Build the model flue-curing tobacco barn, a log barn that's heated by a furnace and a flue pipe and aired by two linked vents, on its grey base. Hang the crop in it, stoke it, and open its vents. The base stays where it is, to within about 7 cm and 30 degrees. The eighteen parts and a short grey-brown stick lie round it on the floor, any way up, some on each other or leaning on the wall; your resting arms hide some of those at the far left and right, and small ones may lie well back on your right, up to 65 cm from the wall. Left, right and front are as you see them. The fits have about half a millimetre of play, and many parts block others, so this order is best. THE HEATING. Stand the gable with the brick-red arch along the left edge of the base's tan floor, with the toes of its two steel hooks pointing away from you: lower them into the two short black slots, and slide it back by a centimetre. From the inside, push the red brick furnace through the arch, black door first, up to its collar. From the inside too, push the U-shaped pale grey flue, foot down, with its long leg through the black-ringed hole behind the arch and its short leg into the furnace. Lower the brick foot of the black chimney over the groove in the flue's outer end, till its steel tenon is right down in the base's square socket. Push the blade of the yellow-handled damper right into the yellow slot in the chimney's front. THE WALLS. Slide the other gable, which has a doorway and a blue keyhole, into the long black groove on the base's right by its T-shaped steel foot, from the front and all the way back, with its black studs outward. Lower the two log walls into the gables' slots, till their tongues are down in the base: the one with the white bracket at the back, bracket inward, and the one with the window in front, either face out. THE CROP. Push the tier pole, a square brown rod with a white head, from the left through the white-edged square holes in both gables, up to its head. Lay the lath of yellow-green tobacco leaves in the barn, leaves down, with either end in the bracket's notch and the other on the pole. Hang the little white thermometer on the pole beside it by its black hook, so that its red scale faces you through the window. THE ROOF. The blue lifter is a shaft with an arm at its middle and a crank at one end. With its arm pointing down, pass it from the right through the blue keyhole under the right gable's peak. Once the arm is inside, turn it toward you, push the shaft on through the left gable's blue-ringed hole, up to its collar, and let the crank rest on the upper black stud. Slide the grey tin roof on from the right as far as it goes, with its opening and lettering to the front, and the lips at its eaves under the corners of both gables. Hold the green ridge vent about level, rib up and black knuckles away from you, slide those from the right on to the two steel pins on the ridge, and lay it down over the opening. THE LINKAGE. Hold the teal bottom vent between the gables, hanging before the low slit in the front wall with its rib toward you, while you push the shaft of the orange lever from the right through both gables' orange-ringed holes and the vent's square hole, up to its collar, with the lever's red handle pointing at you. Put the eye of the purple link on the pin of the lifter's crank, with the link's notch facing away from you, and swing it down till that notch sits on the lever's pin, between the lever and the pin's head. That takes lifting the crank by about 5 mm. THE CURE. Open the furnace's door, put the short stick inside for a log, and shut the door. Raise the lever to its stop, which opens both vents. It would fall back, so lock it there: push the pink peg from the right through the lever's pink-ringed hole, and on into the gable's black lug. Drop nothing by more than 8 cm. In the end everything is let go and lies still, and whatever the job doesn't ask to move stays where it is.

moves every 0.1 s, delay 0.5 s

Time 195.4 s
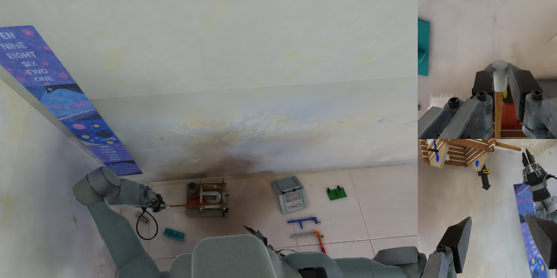C566 R530817284431538561430485430056e647727245 L438871319525597502495499600014e406709304

L505497507500502500490
L504498505
L501498505
L499499502
